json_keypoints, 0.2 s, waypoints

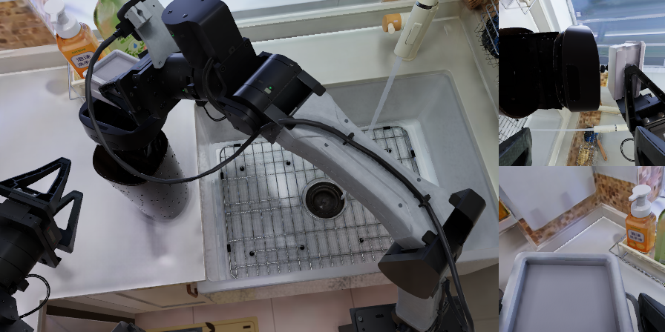R 361 164 389, 43 82 -38, 79 -55 -28, 82. L 213 249 373, 86 -40 -31, 25 -20 95, 69. Camera -1 7 858, 39 1 -92, -11 -99 -6
{"right": {"points": [309.3, 65.8, 434.1, 320.9, 191.9, 402.8, 401.5, 136.0, 374.4]}, "left": {"points": [109.5, 296.2, 410.1, 224.1, 239.6, 414.5, 202.0, 257.5, 330.7]}}

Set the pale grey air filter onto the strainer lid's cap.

{"right": {"points": [304.0, 72.5, 435.1, 309.7, 198.2, 405.0, 389.9, 150.8, 378.2]}, "left": {"points": [110.3, 297.6, 412.1, 224.6, 240.4, 419.0, 202.9, 256.5, 333.8]}}
